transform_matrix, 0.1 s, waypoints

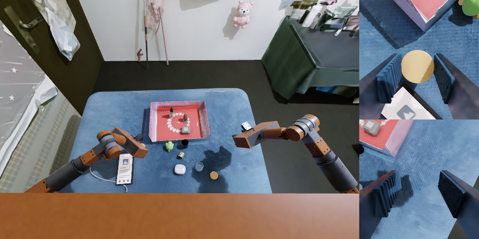R 437 -283 152, 44 23 -87, 47 -88 0, 46. L 417 189 63, 29 -24 -93, -64 -77 0, 37. Base. Head 0 57. Camera 63 2 857, 54 -1 -84, 0 -100 1
right matrix: 0.766 0.468 0.441 0.437 0.408 -0.884 0.230 -0.283 0.497 0.004 -0.868 0.152; gripper: 0.046
left matrix: 0.715 -0.638 0.285 0.417 -0.593 -0.770 -0.237 0.189 0.371 0.001 -0.929 0.063; gripper: 0.037
base: 0.000 0.000 0.000
head: 0.000 0.999

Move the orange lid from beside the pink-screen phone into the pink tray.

right matrix: 0.767 0.468 0.440 0.436 0.407 -0.884 0.230 -0.284 0.497 0.003 -0.868 0.151; gripper: 0.047
left matrix: 0.710 -0.640 0.293 0.427 -0.592 -0.768 -0.245 0.179 0.382 0.000 -0.924 0.103; gripper: 0.000
base: 0.000 0.000 0.002
head: 0.000 0.997
